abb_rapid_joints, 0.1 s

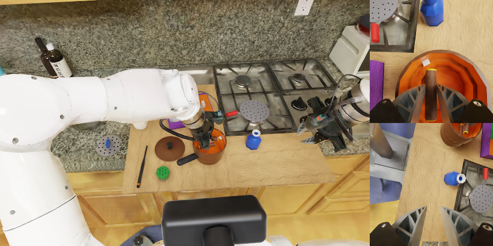R joints 104 -50 -102 -110 55 -14 64, 345 -310 210, 24 24 -94, 93 21 29, 22. L joints -42 -73 42 -97 -93 31 -27, 439 -60 95, 17 -37 -92, -99 -8 -14, 14. Camera -21 27 722, 65 -1 -76, -4 -100 -3
T_ROB_R: MoveAbsJ [104.0,-49.7,-102.3,-110.4,55.3,-13.7,64.4], vmax, fine, tool0;
T_ROB_R: g_MoveTo 22.0;
T_ROB_L: MoveAbsJ [-42.3,-73.3,42.5,-97.4,-93.3,31.4,-27.3], vmax, fine, tool0;
T_ROB_L: g_MoveTo 14.3;

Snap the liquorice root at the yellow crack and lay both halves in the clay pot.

T_ROB_R: g_MoveTo 20.9;
T_ROB_L: MoveAbsJ [-40.8,-73.5,43.1,-97.9,-93.3,30.7,-25.5], vmax, fine, tool0;
T_ROB_L: g_MoveTo 0.0;
